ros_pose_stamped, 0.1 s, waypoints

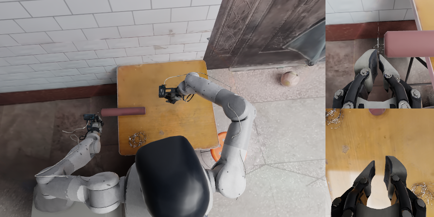R 476 -50 168, -4 56 -83, 98 -12 -13, 15. L 441 422 50, 88 -3 -47, -4 -100 0, 1. Camera 55 3 1327, 30 -2 -95, -9 -100 -1
right_pose: {position: {x: 0.4760, y: -0.0497, z: 0.1682}, orientation: {x: -0.727, y: -0.620, z: -0.174, w: 0.239}}
right_gripper: {position: 0.0152}
left_pose: {position: {x: 0.4411, y: 0.4222, z: 0.0495}, orientation: {x: 0.857, y: -0.017, z: 0.514, w: 0.010}}
left_gripper: {position: 0.0007}

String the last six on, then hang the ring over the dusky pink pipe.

right_pose: {position: {x: 0.4765, y: -0.0497, z: 0.1680}, orientation: {x: -0.729, y: -0.616, z: -0.175, w: 0.241}}
right_gripper: {position: 0.0165}
left_pose: {position: {x: 0.4406, y: 0.3987, z: 0.0492}, orientation: {x: 0.858, y: -0.019, z: 0.514, w: 0.013}}
left_gripper: {position: 0.0000}
